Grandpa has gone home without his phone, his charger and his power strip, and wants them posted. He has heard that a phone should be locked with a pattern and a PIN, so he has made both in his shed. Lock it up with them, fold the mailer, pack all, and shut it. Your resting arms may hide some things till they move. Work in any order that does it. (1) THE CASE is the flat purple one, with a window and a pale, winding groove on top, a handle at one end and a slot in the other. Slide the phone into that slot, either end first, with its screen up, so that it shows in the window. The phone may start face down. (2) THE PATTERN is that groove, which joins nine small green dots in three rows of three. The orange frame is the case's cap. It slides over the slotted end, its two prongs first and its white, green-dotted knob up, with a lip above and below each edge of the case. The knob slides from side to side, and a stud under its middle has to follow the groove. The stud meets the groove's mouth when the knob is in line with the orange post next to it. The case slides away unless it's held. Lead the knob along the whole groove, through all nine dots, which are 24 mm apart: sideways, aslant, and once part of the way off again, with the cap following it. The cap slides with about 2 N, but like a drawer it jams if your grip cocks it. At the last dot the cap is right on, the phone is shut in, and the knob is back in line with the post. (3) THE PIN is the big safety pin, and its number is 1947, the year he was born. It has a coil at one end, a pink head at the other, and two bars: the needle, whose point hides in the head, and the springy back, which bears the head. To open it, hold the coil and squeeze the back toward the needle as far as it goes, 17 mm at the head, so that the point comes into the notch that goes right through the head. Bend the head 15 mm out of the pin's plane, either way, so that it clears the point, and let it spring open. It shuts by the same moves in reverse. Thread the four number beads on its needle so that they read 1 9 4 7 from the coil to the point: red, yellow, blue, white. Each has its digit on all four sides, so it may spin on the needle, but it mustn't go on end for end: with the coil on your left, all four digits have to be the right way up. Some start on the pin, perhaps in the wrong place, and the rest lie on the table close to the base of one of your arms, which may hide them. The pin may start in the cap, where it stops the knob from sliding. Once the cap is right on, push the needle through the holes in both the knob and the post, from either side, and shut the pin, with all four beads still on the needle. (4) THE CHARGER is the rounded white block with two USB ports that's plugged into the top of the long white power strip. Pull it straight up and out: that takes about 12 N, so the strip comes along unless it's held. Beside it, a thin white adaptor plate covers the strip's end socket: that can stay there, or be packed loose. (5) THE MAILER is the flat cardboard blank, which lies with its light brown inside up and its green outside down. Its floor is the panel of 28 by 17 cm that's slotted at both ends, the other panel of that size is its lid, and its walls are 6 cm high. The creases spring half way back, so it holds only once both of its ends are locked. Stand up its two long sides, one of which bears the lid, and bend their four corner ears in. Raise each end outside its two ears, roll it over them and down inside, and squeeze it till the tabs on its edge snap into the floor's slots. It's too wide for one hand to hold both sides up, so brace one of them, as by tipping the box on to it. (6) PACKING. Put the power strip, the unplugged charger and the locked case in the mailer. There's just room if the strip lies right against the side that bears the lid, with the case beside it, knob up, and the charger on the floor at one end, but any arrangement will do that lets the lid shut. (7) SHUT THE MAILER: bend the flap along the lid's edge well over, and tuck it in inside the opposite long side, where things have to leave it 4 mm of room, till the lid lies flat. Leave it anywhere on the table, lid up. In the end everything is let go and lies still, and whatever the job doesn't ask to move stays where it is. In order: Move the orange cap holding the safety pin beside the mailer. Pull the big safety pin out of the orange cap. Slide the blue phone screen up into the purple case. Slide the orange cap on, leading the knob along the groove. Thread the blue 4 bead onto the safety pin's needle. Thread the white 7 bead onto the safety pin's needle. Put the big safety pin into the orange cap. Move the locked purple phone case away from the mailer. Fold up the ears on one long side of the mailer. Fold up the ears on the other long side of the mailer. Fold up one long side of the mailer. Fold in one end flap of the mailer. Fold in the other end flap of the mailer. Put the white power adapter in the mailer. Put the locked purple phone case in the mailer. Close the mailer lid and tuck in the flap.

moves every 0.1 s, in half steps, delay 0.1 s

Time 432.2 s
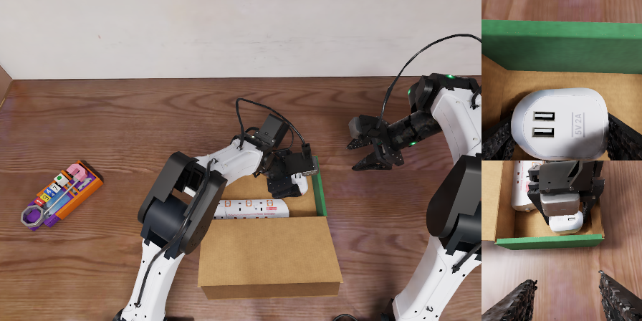C561 R566669344436577499498500600050 L541703343560580501505498400066

L497520482496500505490
L497520482496500505490
L497520482496500505490
L495512486496500505514
